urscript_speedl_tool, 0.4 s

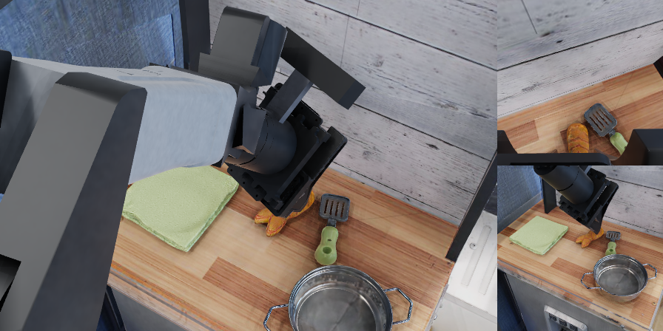R 39 564 395, 50 77 38, 62 -2 -78, 43. Camera 605, 0 79 61, 100 0 0

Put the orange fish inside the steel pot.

speedl(in_tool([-0.017, -0.001, 0.024, 0.00, 0.01, 0.00]), a=5)
rq_move(110)
